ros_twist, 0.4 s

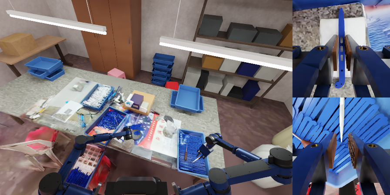R 317 -541 127, -7 12 -99, -87 -49 0, 17. L 542 225 47, 22 35 -91, 85 -52 0, 9. Camera -105 -18 1298, 71 -3 -71, -1 -100 3

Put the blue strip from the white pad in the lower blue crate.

right_twist: {linear: {x: 0.000, y: 0.000, z: 0.000}, angular: {x: 0.00, y: 0.00, z: 0.00}}
right_gripper: {position: 0.017}
left_twist: {linear: {x: -0.005, y: 0.000, z: 0.040}, angular: {x: 0.00, y: 0.00, z: 0.00}}
left_gripper: {position: 0.003}
